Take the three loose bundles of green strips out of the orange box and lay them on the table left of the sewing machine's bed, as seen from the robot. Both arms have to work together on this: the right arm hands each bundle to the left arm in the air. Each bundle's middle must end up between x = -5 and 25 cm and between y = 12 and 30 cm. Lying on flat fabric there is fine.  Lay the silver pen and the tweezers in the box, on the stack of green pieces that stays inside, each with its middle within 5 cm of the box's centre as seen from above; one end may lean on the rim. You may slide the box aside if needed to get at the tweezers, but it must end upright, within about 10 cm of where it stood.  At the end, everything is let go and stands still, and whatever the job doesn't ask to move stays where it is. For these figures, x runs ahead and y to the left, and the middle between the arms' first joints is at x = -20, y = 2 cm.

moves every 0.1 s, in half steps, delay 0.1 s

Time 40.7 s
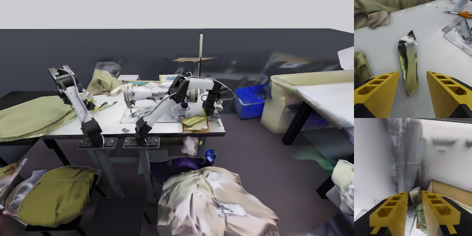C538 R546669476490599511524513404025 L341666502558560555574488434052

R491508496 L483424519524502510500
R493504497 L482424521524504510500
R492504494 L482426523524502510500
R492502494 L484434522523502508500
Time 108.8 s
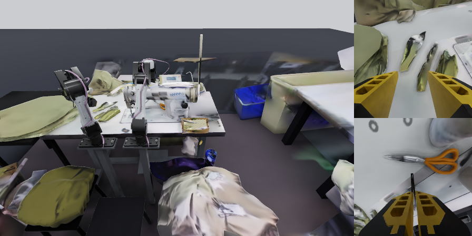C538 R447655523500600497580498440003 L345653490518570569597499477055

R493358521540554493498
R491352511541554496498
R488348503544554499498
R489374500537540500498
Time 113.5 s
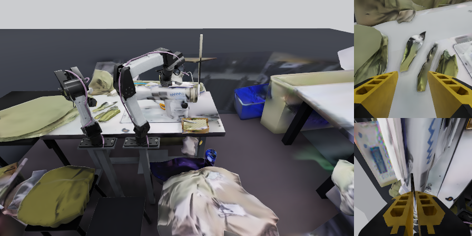C538 R479614477483581556507558419003 L345653490518570569597499477055

R531514468514486493498
R524512473510488496498
R531522472506494496498
R538530473502494496498
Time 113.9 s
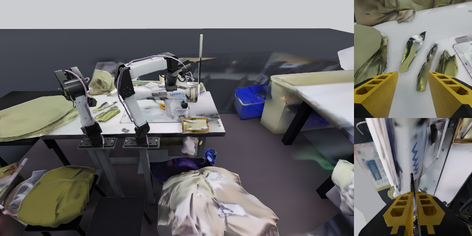C538 R484617471485581557511559420003 L345653490518570569597499477055

R531526478
R541532476496498498498
R546540474490500498498
R537532479492500499498
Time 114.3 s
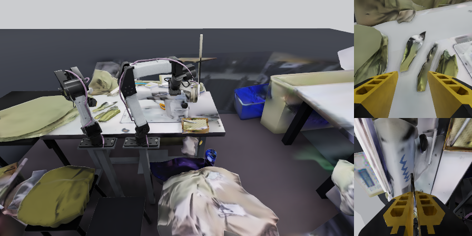C538 R490622467485583554511556418003 L345653490518570569597499477055

R546538474487504499498
R550542474485504500498
R561550469481506503498
R569554471480508502498
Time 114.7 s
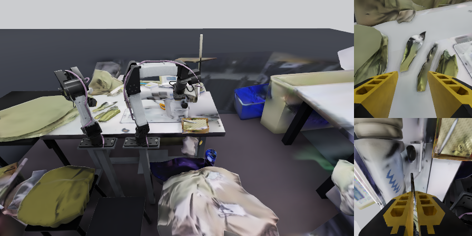C538 R498631463485587546506548412003 L345653490518570569597499477055

R570548473480506500498
R572540474483506499498
R573538472484506502498
R570542469485506505498
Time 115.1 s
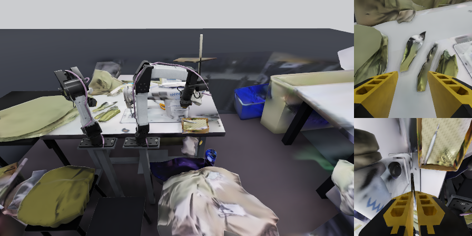C538 R508640459483592536501537407003 L345653490518570569597499477055

R568544468486504507498
R564544466485504509498
R564544466485502509498
R559544464485502511498
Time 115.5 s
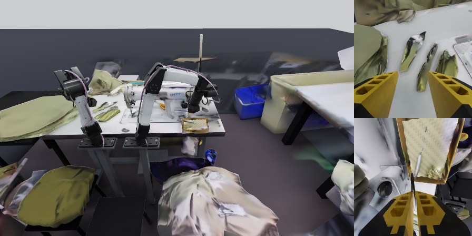C538 R519649455481594528497528404003 L345653490518570569597499477055

R556546465484504513498
R552546464483504515498
R531530472488502512498
R523528477489502511498
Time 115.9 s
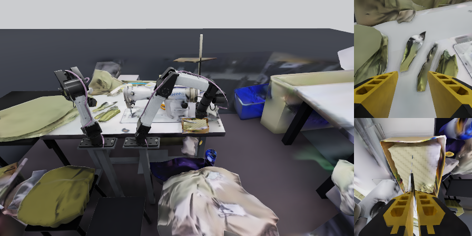C538 R530658451478595520494519402003 L345653490518570569597499477055

R518524479490502509498
R522526483492504509498
R515522485493504510498
R504522486496504509498
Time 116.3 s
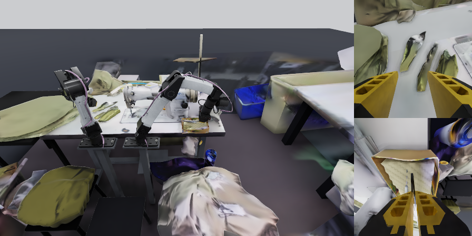C538 R534663450476596515494514401003 L345653490518570569597499477055

R497518488498504510498
R493518491499504508498
R495524491501504509498
R495526491501506509498
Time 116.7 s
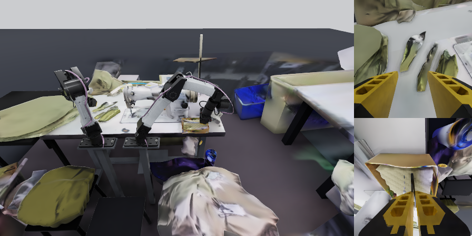C538 R534665449476596514494513401003 L345653490518570569597499477055

R492528492501506509498
R492528492501506509498
R492524492501504509498
R494518493501504507498
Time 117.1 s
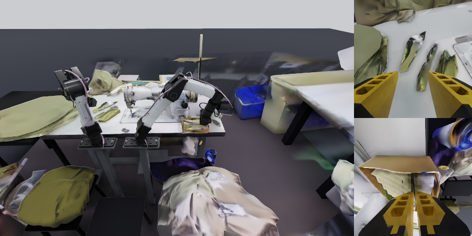C538 R535668449475596514494513401003 L345653490518570569597499477055

R492514492501504507498
R492512492501504507498
R492512492501504507498
R492512492501504507498
R492512492501504507498
R492512492501504507498
R492512492499504506498
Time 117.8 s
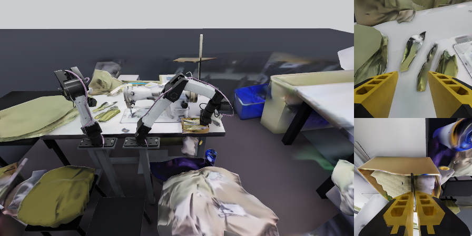C538 R535668449475596516493514401003 L345653490518570569597499477055

R492512494499502506498
R492512494497502507498
R492512492497502507498
R497502497
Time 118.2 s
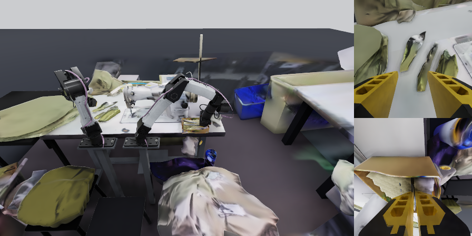C538 R534671448472595516491514401003 L345653490518570569597499477055

R499490502
R499490502
R499490502
R499490502
R499490502
R501492503
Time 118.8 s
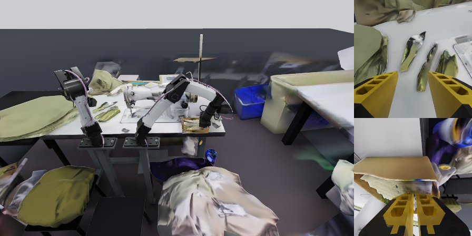C538 R533670448471595515490513401003 L345653490518570569597499477055

R503494503
R506496502
R506496502
R504496502
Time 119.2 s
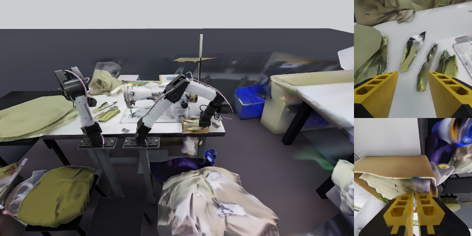C538 R533670447471595515491512401003 L345653490518570569597499477055

R503498503
hold
R502498501501500498514
R502498501501500498514
R502498501501500498511
hold
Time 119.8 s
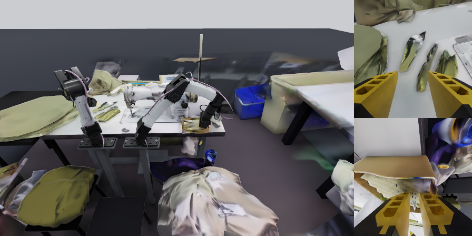C538 R533670448471595515490513401016 L345653490518570569597499477055

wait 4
R499470497499500497500
R496440494497500497500
R501416494497500488500
R505394493496502479500
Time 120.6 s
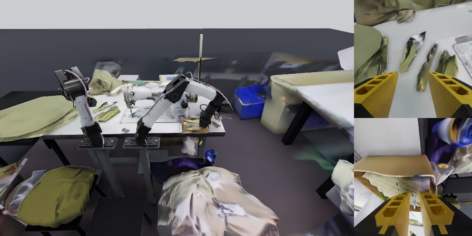C538 R534667447473595514491512401016 L345653490518570569597499477055

R504386495498504475500
R505388498498504473500
R502424501499502482500
R496458500498502490500
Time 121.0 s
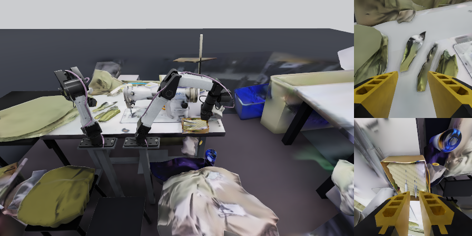C538 R536651447487598515490514401016 L345653490518570569597499477055

R492482503
R492490503
R491490505
R491490505
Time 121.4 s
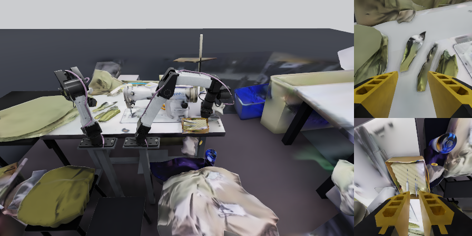C538 R536650447488598514490513401016 L345653490518570569597499477055

R494490504
R495490502
R498492499
R500494500
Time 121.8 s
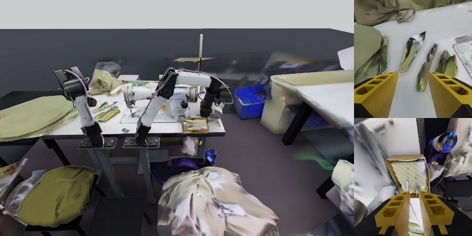C538 R535649447488598514490513401016 L345653490518570569597499477055

hold
hold
hold
hold
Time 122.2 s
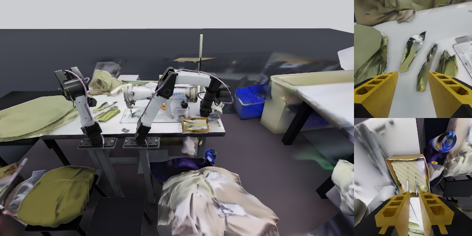C538 R535649447488598514490513401016 L345653490518570569597499477055

hold
hold
hold
hold
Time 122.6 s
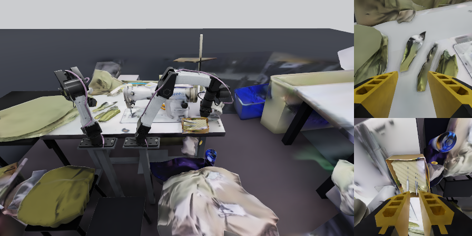C538 R535649447488598514490513401016 L345653490518570569597499477055

hold
hold
hold
hold
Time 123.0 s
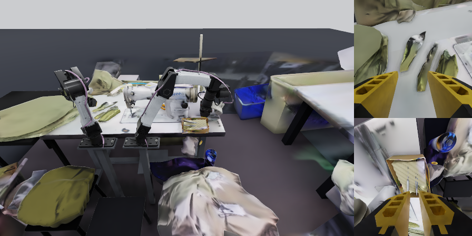C538 R535649447488598514490513401016 L345653490518570569597499477055

hold
